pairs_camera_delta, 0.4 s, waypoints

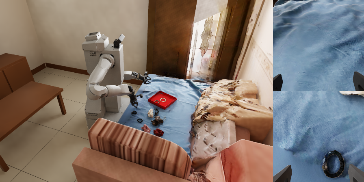R -6 145 1926, 33 76 56, 9 56 -82, 73. L 177 -131 2366, 93 35 8, -15 58 -80, 89. Base. Camera 1302, 0 -83 -56

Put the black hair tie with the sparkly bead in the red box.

R: position x=-36 y=+20 z=-15 rotation rx=+0.0 ry=+2.9 rz=+2.2 grip=-1 | base forward=+0 left=+0 turn_left=-0.1
